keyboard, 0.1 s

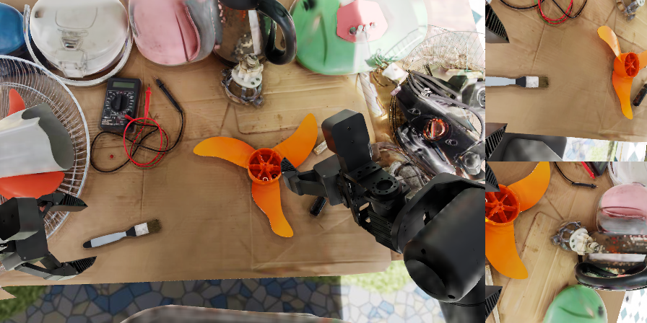R 112 702 240, -34 71 62, 87 -1 49, 94. L -262 745 96, 61 77 17, 28 -1 -96, 87. Camera 841, 0 96 29, 100 0 0

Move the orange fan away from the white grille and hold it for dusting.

L> a1 r8 z7
